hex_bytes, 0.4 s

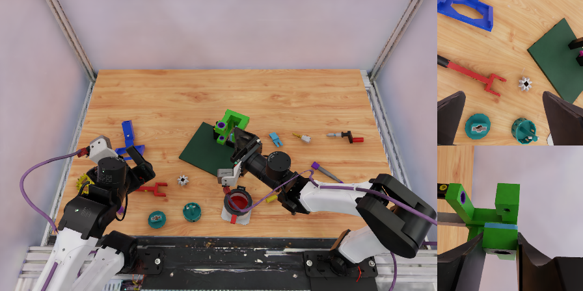R 37 747 484, -72 8 69, -6 -100 5, 33. L -247 765 380, -7 57 82, 87 -37 33, 88. Camera 954, -2 86 52, 100 2 0

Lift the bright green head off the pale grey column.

7EC7F07FF8307F6803CBC800800800800800800000
